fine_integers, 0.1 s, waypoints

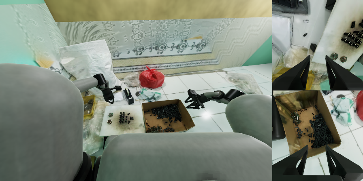R 428 -324 201, 13 56 -82, 98 -21 1, 49. L 483 247 177, -10 -18 -98, -89 -42 17, 42. Base. Camera 65 59 732, 69 -1 -72, -1 -100 0
42789,-32417,20058,-20901,-16866,-6637,4861,48284,24744,17724,24865,-15510,106,4153,0,0,0

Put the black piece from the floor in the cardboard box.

42824,-32380,20074,-20895,-16872,-6672,5033,52702,23772,17893,23238,-20172,148,4234,0,0,-1
